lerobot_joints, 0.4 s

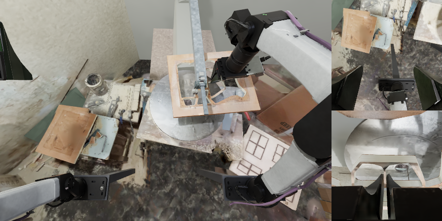R joints 13 117 98 -70 0 97, 383 -184 99, 3 1 -100, -99 -11 -3, 5. L joints 11 85 110 -87 5 11, 273 356 319, 48 1 -88, -1 -100 -2, 87. Camera 90 0 611, 32 0 -95, 0 -100 0
{"right_j1.pos": 13.1, "right_j2.pos": 116.9, "right_j3.pos": 98.3, "right_j4.pos": -70.0, "right_j5.pos": -0.2, "right_j6.pos": 97.1, "right_grip.pos": 5, "left_j1.pos": 10.9, "left_j2.pos": 84.8, "left_j3.pos": 109.9, "left_j4.pos": -86.8, "left_j5.pos": 4.6, "left_j6.pos": 10.9, "left_grip.pos": 100}

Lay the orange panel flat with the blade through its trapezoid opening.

{"right_j1.pos": 11.1, "right_j2.pos": 122.8, "right_j3.pos": 106.8, "right_j4.pos": -74.1, "right_j5.pos": -0.5, "right_j6.pos": 94.4, "right_grip.pos": 0, "left_j1.pos": 10.9, "left_j2.pos": 84.8, "left_j3.pos": 109.9, "left_j4.pos": -86.8, "left_j5.pos": 4.6, "left_j6.pos": 10.9, "left_grip.pos": 100}
